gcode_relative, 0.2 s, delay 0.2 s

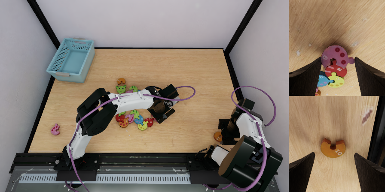R 125 -394 37, -3 -25 -97, -99 11 1, 75. L 231 -72 31, 18 -24 -95, -81 -59 -1, 62. Camera -119 -3 849, 50 0 -86, 0 -100 0

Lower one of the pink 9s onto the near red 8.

T1 G91 G1 X-0.2 Y0.4 Z-4.6 A-0.1 B-0.1 C0.0 S74.9
T2 G91 G1 X-1.1 Y2.4 Z-1.6 A0.0 B0.0 C0.0 S48.0
